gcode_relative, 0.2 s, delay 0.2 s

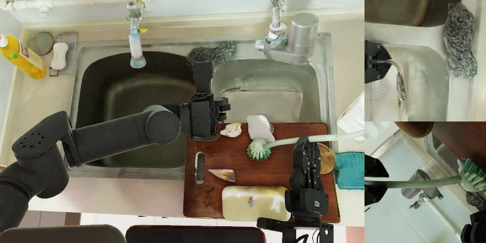R 332 -334 369, 99 -7 -8, 10 73 67, 13. L 487 -135 189, 45 -16 -88, -3 -99 16, 2. Camera 154 -200 1186, 26 17 -95, 5 -99 -16

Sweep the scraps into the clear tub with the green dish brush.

T1 G91 G1 X15.0 Y-0.5 Z-0.2 A-0.2 B0.1 C-0.8 S0.0
T2 G91 G1 X0.3 Y0.4 Z-0.1 A0.0 B0.0 C0.0 S0.0
